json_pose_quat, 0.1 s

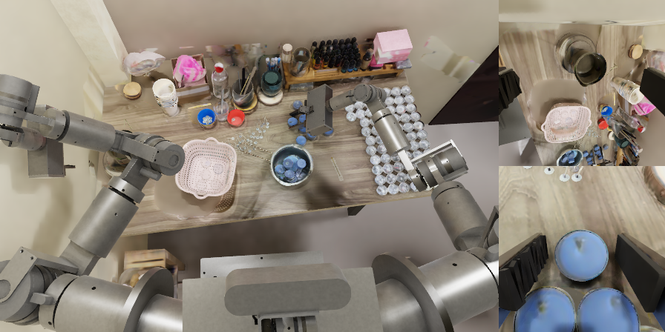R 636 -147 24, 9 67 -74, 99 -14 0, 52. L 407 509 389, 32 2 -95, 95 0 32, 96. Camera -48 44 1343, 36 -1 -93, -6 -100 -1
{"right": {"position": [0.636, -0.147, 0.024], "rotation": [0.238, -0.706, -0.610, -0.272], "gripper": 0.052}, "left": {"position": [0.407, 0.509, 0.389], "rotation": [0.108, 0.697, 0.699, 0.122], "gripper": 0.096}}

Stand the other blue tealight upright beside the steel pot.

{"right": {"position": [0.636, -0.145, 0.022], "rotation": [0.237, -0.706, -0.610, -0.272], "gripper": 0.034}, "left": {"gripper": 0.095}}
